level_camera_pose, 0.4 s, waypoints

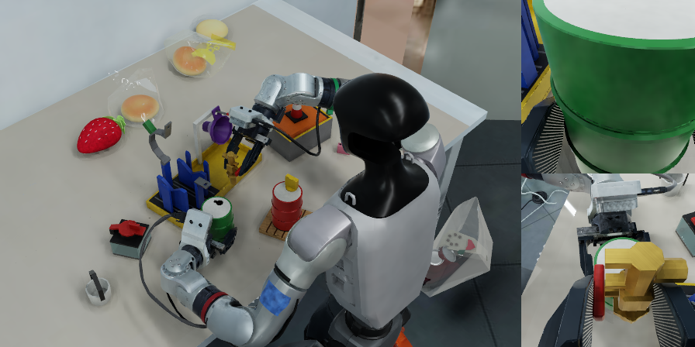R -51 902 895, -46 52 -72, -84 2 55, 30. L -86 1031 854, 45 21 87, 89 -4 -45, 65. Camera 1089, 0 72 70, 100 0 0
R487725474454552428416502555030 L479758464545521587589496455065

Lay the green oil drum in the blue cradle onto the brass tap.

R487725473455553428416501554018 L482757468554521582584497446052
